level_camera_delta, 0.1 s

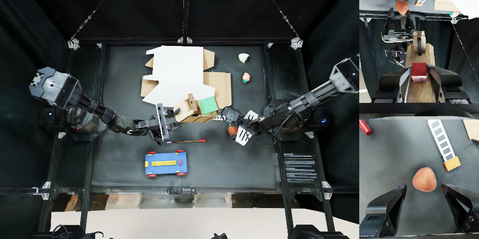R 253 986 254, -27 95 14, 49 1 87, 62. L 19 855 277, 97 7 21, -21 0 98, 22. Camera 1022, 0 95 30, 100 0 0

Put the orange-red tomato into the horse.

R498513506501500499501 L500500500500500500478
